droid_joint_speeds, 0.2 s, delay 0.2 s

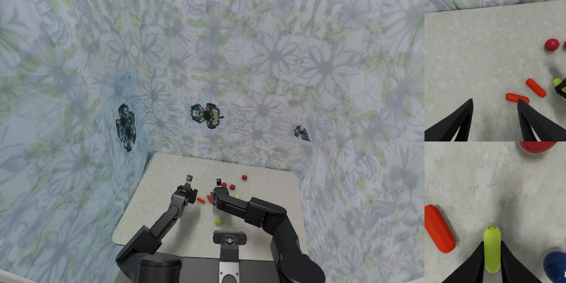R joints -52 4 80 -74 -60 -62 68, 471 17 15, 20 1 -98, 9 -100 0, 17. L joints 21 -31 -34 108 31 23 -63, 476 176 120, 68 -19 -71, -27 -96 0, 51. Camera -121 46 1162, 68 2 -73, 3 -100 1

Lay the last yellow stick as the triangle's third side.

[-0.24, 0.22, 0.02, -0.31, -0.03, 0.17, 0.22, 0.89, 0.00, 0.00, 0.00, 0.00, 0.00, 0.00, 0.00, 0.49]
